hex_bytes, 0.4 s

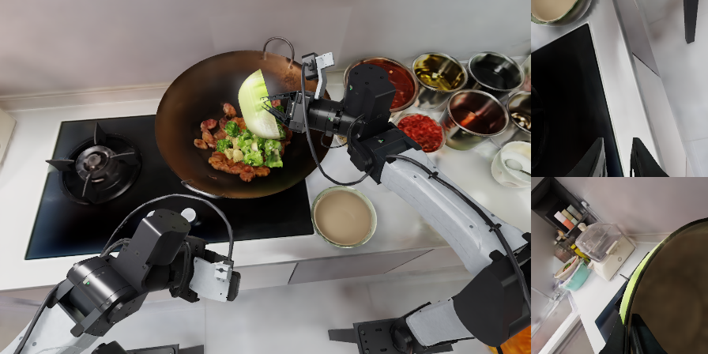R 4 446 388, -92 11 37, 34 68 65, 4. L -89 601 119, 55 79 25, -15 39 -91, 18. Camera 783, 0 89 46, 100 0 0

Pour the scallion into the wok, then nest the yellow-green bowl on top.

6D675A5E96FC698590FFF800800800800800800CF8
